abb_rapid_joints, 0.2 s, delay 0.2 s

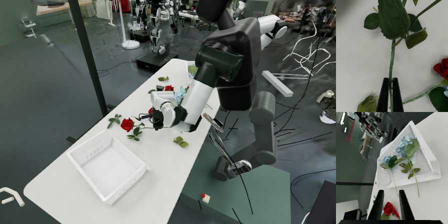R joints 52 -67 9 -119 -112 -48 -64, 129 -518 215, 74 -43 -52, -63 -19 -75, 31. L joints -27 36 -34 -102 22 84 8, 293 212 77, 14 10 -99, 61 -79 1, 5. Camera -157 845 880, 38 -65 -66, -87 -50 -1
T_ROB_R: MoveAbsJ [51.6,-66.7,9.3,-119.1,-112.0,-48.3,-63.9], vmax, fine, tool0;
T_ROB_R: g_MoveTo 30.9;
T_ROB_L: MoveAbsJ [-27.2,35.8,-33.9,-101.6,21.8,83.9,7.8], vmax, fine, tool0;
T_ROB_L: g_MoveTo 5.3;

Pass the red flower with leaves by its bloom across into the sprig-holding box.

T_ROB_R: g_MoveTo 31.8;
T_ROB_L: MoveAbsJ [-37.8,32.8,-24.8,-104.3,37.6,80.1,22.9], vmax, fine, tool0;
T_ROB_L: g_MoveTo 0.0;
